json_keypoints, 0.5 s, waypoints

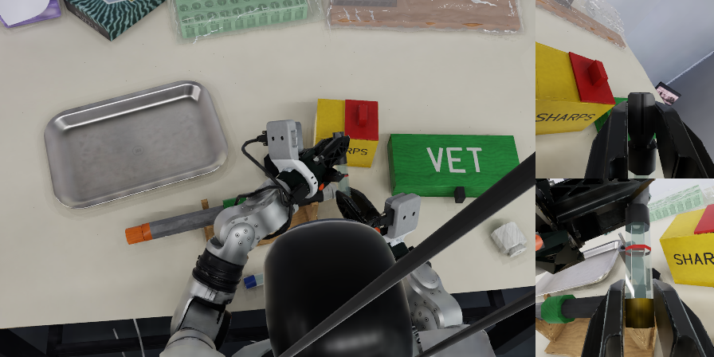R 292 -88 116, 91 42 -2, 38 -83 -42, 18. L 359 -84 163, 67 -73 -13, -47 -55 69, 16. Camera -104 74 908, 48 -5 -87, -11 -99 0
{"right": {"points": [182.9, -138.4, 118.7, 284.6, -72.1, 124.2, 298.8, -103.3, 108.5]}, "left": {"points": [278.3, 3.7, 178.7, 350.1, -94.2, 175.9, 367.2, -74.1, 150.7]}}

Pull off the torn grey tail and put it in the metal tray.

{"right": {"points": [183.0, -137.5, 117.8, 287.8, -78.3, 118.9, 295.3, -94.8, 110.5]}, "left": {"points": [293.6, 4.3, 190.4, 372.5, -86.5, 187.1, 382.3, -75.4, 173.6]}}
